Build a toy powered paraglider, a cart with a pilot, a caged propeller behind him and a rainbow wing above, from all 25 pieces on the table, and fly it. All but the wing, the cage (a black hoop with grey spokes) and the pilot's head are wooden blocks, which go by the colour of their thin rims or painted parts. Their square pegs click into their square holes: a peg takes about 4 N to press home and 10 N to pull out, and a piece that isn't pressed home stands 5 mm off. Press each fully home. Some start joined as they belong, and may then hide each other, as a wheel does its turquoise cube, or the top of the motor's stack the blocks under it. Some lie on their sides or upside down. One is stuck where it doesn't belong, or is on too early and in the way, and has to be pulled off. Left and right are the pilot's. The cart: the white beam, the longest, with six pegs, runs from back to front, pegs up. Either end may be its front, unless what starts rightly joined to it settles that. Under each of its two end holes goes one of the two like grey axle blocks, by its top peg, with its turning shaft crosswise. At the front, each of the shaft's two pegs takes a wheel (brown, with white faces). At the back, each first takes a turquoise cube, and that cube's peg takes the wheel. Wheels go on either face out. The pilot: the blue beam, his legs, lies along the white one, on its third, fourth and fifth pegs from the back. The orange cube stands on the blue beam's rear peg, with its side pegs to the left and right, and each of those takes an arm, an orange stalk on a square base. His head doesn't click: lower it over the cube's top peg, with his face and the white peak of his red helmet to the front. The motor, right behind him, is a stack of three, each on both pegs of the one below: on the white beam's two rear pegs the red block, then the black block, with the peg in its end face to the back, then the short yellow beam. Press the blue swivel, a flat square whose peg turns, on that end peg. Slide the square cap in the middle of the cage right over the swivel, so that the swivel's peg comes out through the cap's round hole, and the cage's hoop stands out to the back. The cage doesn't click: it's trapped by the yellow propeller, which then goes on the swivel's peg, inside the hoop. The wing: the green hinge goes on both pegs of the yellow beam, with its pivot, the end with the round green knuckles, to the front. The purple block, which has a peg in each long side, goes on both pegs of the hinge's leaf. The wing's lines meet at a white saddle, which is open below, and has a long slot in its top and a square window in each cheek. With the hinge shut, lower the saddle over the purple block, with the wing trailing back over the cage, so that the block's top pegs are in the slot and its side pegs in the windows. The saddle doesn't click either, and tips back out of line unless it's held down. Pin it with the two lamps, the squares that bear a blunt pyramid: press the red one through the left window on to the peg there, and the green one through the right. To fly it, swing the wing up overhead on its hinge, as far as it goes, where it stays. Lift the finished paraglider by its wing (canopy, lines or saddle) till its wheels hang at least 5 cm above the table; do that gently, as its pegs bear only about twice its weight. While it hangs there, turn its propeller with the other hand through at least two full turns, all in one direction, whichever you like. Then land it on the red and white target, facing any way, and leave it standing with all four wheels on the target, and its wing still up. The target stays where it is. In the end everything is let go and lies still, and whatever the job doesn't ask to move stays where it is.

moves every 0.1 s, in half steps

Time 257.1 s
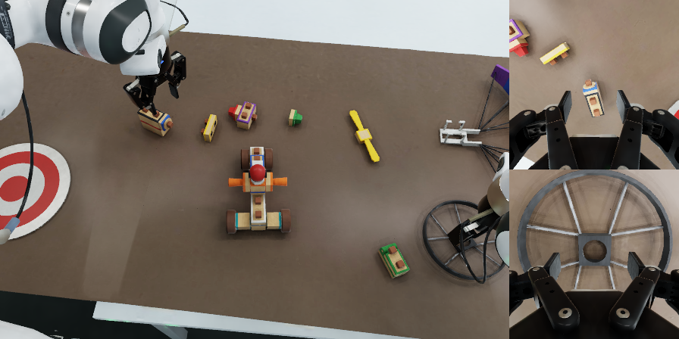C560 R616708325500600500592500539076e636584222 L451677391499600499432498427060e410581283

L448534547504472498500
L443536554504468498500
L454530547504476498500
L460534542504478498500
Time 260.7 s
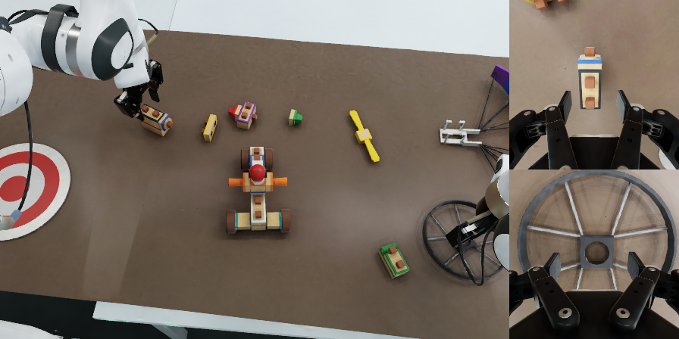C560 R615710324499600501592500539076e636583224 L438696401500600501452501412060e409585293

R506538499 L503542508
R506534501 L503540512
R506526503 L505536512
R506522503 L505534512
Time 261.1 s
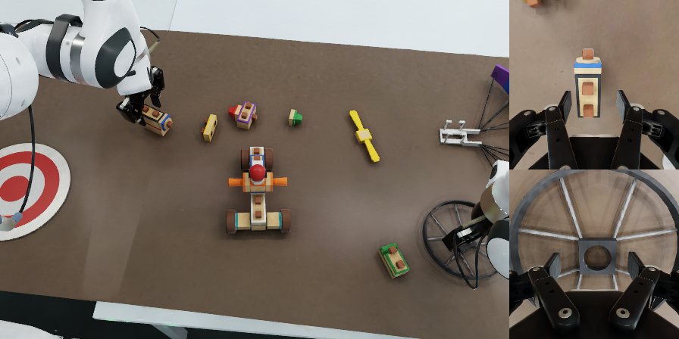C560 R615714324499600500592500539076e634582227 L438700401500600501452500412060e410585295

R504514504 L505528512
R504508504 L505526512
R502504504 L505526512
R502502504 L505530512
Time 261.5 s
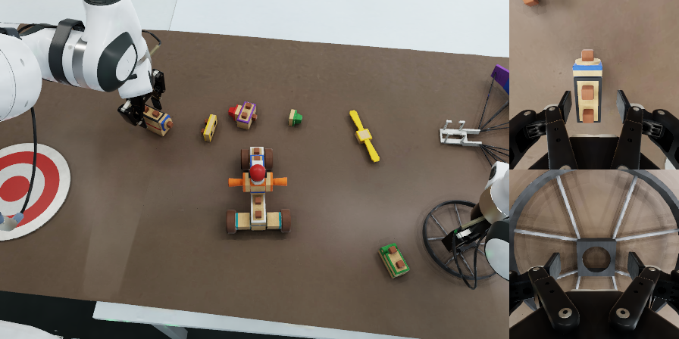C560 R616715324500600500592500539076e633582229 L438703401500600501452500412060e410586296

R502500504 L505530512
R500500504 L505524512
R500500504 L505518512
R498500504e516504502 L505512512
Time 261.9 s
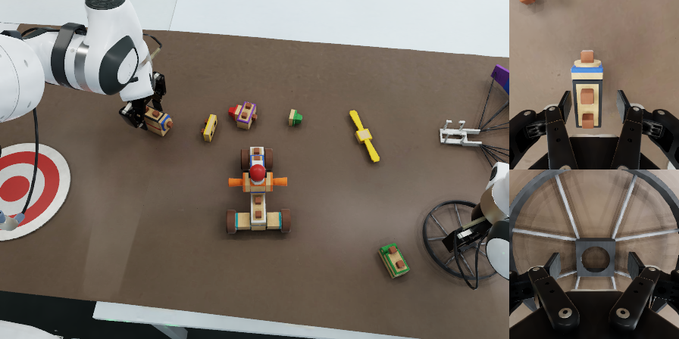C560 R616716324499600500592501539076e633582229 L438705401500600500452500412060e410586297

R500498504e514504501 L505510512
R500496504 L505510512
R500494504 L505510510
R500494502500504500460 L503508510500498500460
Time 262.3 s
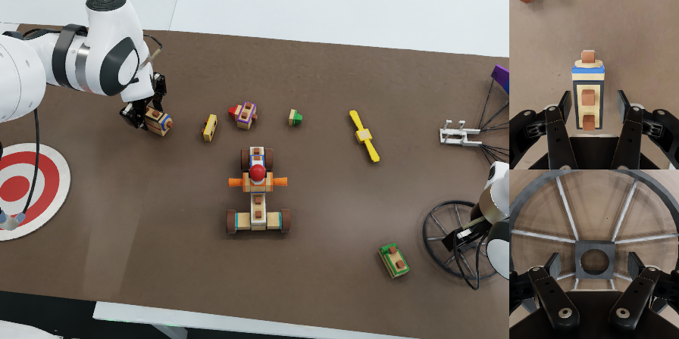C560 R616716325499600500591500540076e635582230 L438706402500600501452501412060e410587298

R500496500500504500460 L503504508498500500460
R500496498500504500460 L503500508500500500460
R500498496500502500460 L502498504500500500460
R500498496500502500460 L502498500498500500469
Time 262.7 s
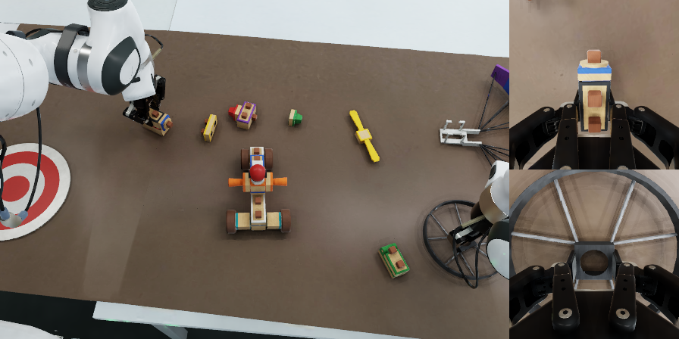C560 R616716325500600500592500539041e635582230 L438706403500600501452501412032e410587299

R500498496498500500460 L502498498498500500469
R498498496498500500460 L502498498498500500469
R498498496498500502460 L502498496
R498498496 L500498496
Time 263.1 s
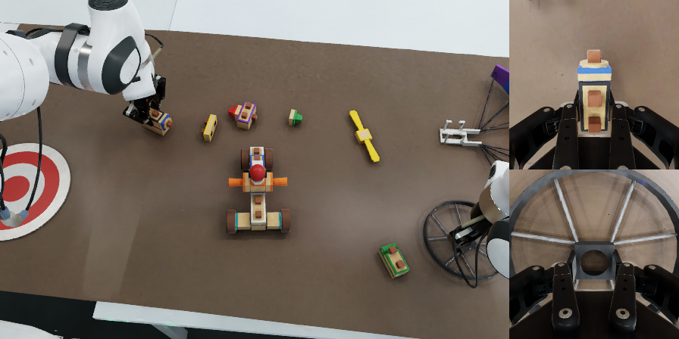C560 R616715325500600500592500539041e635582230 L438706403500600501452500412032e410587299

R498498498 L500498496
R498498498 L500498498
R498498498 L502498498
R496498498
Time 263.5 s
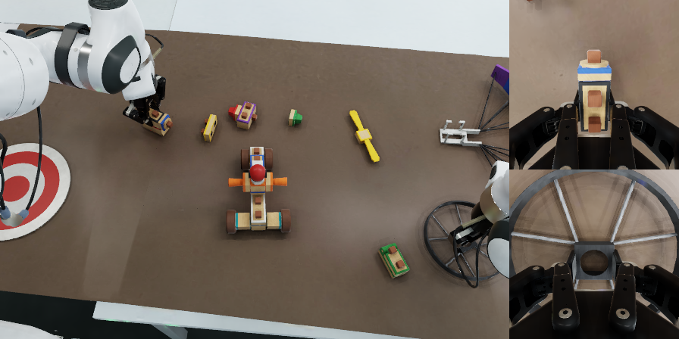C560 R617715324500600499592500538041e635582230 L438706403500600500452500412032e410587299

R496498498
R496498500
R496498500
hold
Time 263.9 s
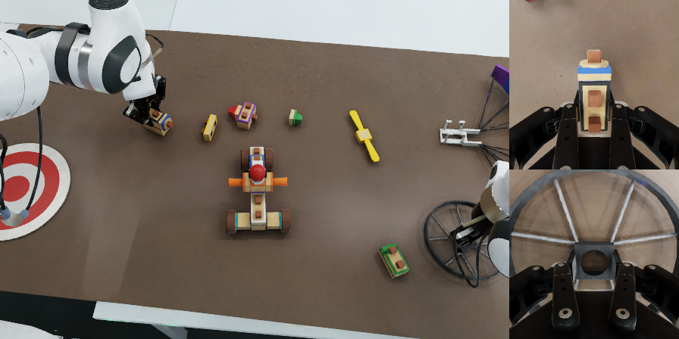C560 R616715325500600500592500538041e635582229 L438706403500600500452500412032e410587299

hold
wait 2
R496476498
R494452501
R479426506500494504490
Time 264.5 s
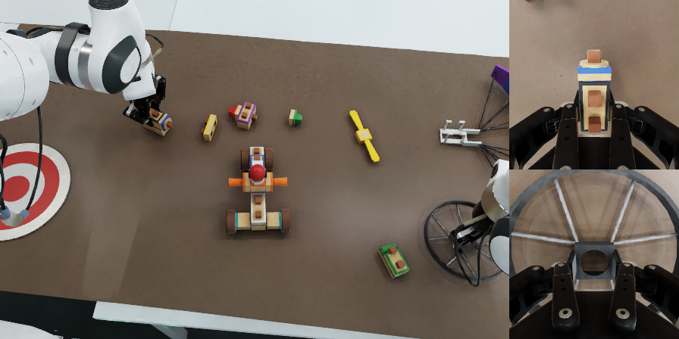C560 R616714324499600499592501538041e636583228 L438706403500600500452500412032e410587299

R465410514503492506490
R455408517503490508490
R436400521503488512490 L500474498
R420394526501484514490 L502450498
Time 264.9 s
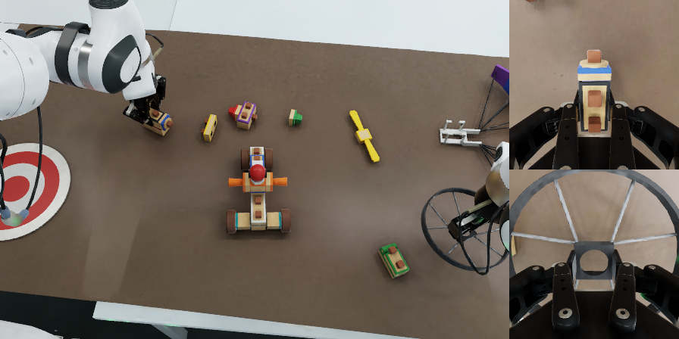C560 R608699326493600499590507542041e642587221 L438706403500600500452500412032e410587298

R407392531502482516490 L511416485493498489490
R399390536501482514490 L521392472484496480490
R395396537503482514490 L535376452477494470490
R395398539503482514490 L545372443472496463490
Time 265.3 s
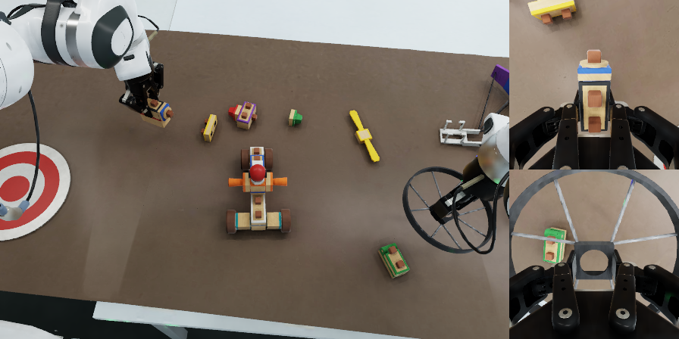C560 R592683330483598498585516550041e646589222 L442691399507599491456495410032e409585295

R393404539503482514490 L554378434470498461490
R392406541503482514490 L561386430470498459490
R390408541503482514490 L571398425468498457490
R388412545503482512490 L577406422468498457490
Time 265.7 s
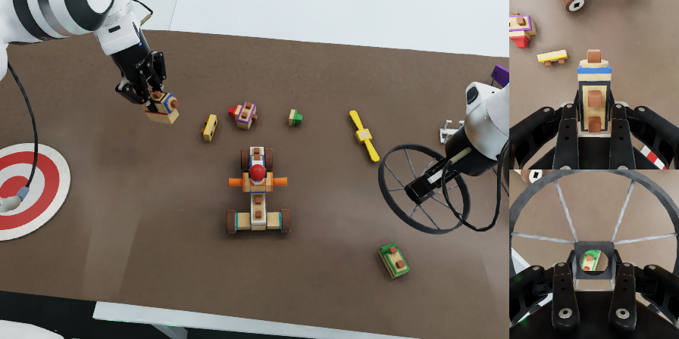C560 R575667333471596498577525558041e648588228 L451674387525593474458487410032e408583291

R398428544503484508490e446464560 L573426426472498461490
R406442548502488504490e436462559 L568440433476498466490
R414456549504490500490 L562450437479496468490
R440480544504494496490 L544464455485496475490
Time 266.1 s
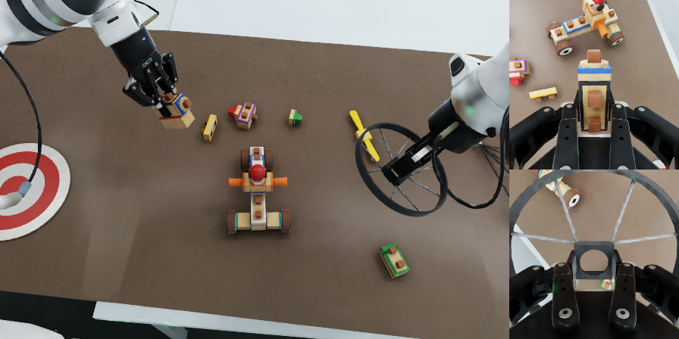C560 R562654336463593497570530564041e647587233 L461666377539584462456481412032e408583289

R436482543504492496490 L544470453486496477490
R430478543502492498490 L551474447483494476490
R418470546504492500490 L560474434479494474490
R436482543504494498490 L545482447484494480490
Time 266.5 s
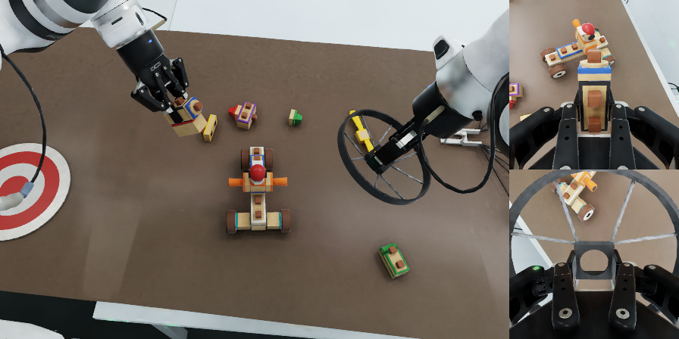C560 R553648338459591497566533568041e644585238 L468662371546576455454477414032e408583289

R432484545504494498490 L547488445484492480490
R426484546504492500490 L552490440484492478490
R414476549504492502490 L561492432479492474490
R430488545504494498490 L547494445484492480490
